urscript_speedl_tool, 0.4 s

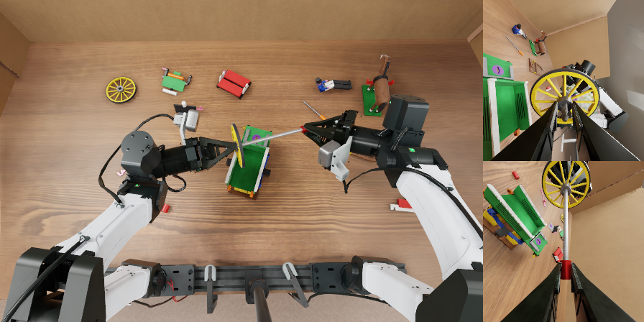R 151 563 266, -87 32 38, -11 -87 49, 16. L -26 559 221, 97 3 25, 10 -97 -24, 23. Camera 791, 0 95 32, 100 0 0

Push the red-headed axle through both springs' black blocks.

speedl(in_tool([0.000, 0.000, 0.000, 0.00, 0.00, 0.00]), a=5) # right
rq_move(255) # right
speedl(in_tool([0.000, 0.001, 0.029, 0.00, 0.00, 0.00]), a=5) # left
rq_move(255) # left
